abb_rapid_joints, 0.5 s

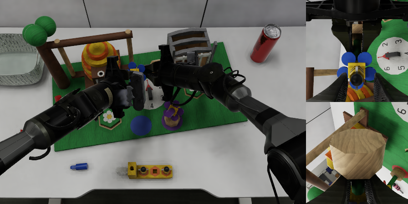R joints 29 111 -73 74 23 33, 415 13 176, 45 69 -57, -73 -9 -68, 15. L joints -38 88 -59 26 18 35, 359 56 223, 65 -36 -67, -73 -8 -67, 28. Camera -1 -8 889, 41 1 -91, 2 -100 0
T_ROB_R: MoveAbsJ [28.5,110.8,-73.3,74.1,23.5,32.8], vmax, fine, tool0;
T_ROB_R: g_MoveTo 14.8;
T_ROB_L: MoveAbsJ [-38.0,87.8,-59.3,25.7,18.2,35.1], vmax, fine, tool0;
T_ROB_L: g_MoveTo 28.3;

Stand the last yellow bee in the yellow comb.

T_ROB_R: g_MoveTo 0.0;
T_ROB_L: MoveAbsJ [-35.9,91.9,-60.5,22.7,13.8,39.6], vmax, fine, tool0;
T_ROB_L: g_MoveTo 28.0;
